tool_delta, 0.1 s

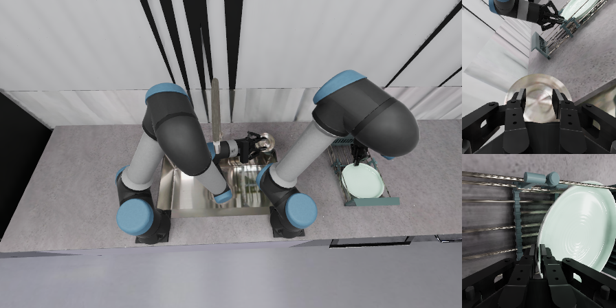R 646 878 451, 9 87 -48, 0 -48 -88, 6. L 164 781 495, 89 30 34, 0 75 -66, 33. Camera 944, 1 87 49, 100 -2 0

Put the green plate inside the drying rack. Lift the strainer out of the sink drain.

R501496507500506503495 L500500500500500500467
